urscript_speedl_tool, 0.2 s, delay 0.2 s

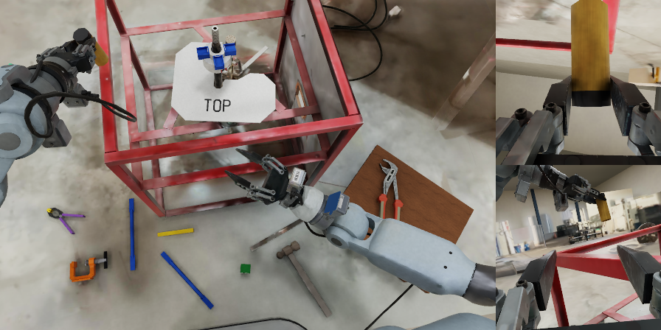R 4 681 245, -87 -27 41, 39 12 91, 57. L -302 581 464, 4 48 88, -99 13 -3, 31. Camera 1297, 4 94 33, 100 -5 0

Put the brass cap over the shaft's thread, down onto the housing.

speedl(in_tool([-0.241, -0.040, -0.121, 0.21, -0.27, -0.15]), a=5) # right
rq_move(116) # right
speedl(in_tool([-0.052, -0.263, 0.076, 0.03, 0.04, 0.13]), a=5) # left
rq_move(255) # left
